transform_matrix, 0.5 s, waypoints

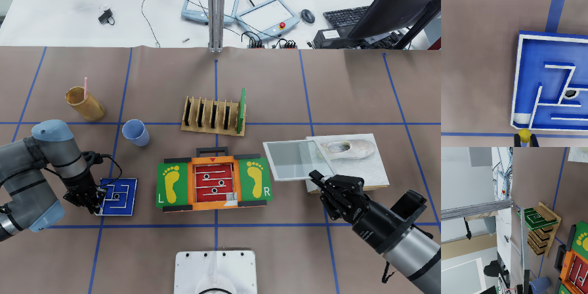R 298 -229 337, 75 53 -39, -45 -2 -89, 6. L 261 406 44, -57 -4 -82, 5 -100 1, 14. Camera 191 -3 820, 35 -2 -94, -2 -100 2
right matrix: 0.483 -0.447 0.753 0.298 -0.846 -0.017 0.533 -0.229 -0.225 -0.894 -0.386 0.337; gripper: 0.006
left matrix: 0.820 0.054 -0.569 0.261 0.041 -0.999 -0.036 0.406 -0.570 0.007 -0.821 0.044; gripper: 0.014

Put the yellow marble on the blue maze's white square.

right matrix: 0.483 -0.447 0.753 0.298 -0.846 -0.018 0.532 -0.229 -0.224 -0.894 -0.387 0.337; gripper: 0.000
left matrix: 0.819 0.054 -0.571 0.258 0.043 -0.999 -0.033 0.407 -0.572 0.003 -0.820 0.027; gripper: 0.028
